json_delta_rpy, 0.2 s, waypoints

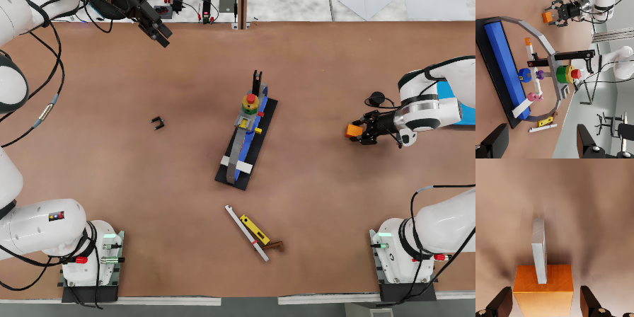R 420 -435 19, 18 59 -79, -95 30 1, 69. L 555 243 375, -52 -71 -48, -35 -33 87, 70. Camera -88 36 1046, 36 0 -93, -1 -100 0

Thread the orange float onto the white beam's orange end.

{"right": {"position": {"x": 0.7, "y": -0.3, "z": -0.5}, "rotation": {"roll": -0.1, "pitch": 0.1, "yaw": -0.1}, "grip": 0.34}, "left": {"position": {"x": 0.6, "y": -0.3, "z": -0.1}, "rotation": {"roll": 0.0, "pitch": 0.2, "yaw": 0.1}}}
